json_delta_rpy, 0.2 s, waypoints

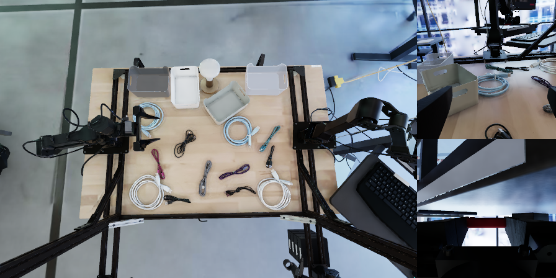R -127 -875 172, -5 -91 -42, 100 -5 0, 50. L 17 216 186, 2 -100 -3, -100 -2 -9, 80. Camera -164 16 924, 18 -1 -98, -2 -100 0

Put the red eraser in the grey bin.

{"right": {"position": {"x": 0.0, "y": 8.8, "z": 6.9}, "rotation": {"roll": -0.8, "pitch": 0.4, "yaw": 0.5}, "grip": 0.11}, "left": {"position": {"x": -0.2, "y": 0.0, "z": 0.0}, "rotation": {"roll": 0.1, "pitch": 0.0, "yaw": -0.1}}}
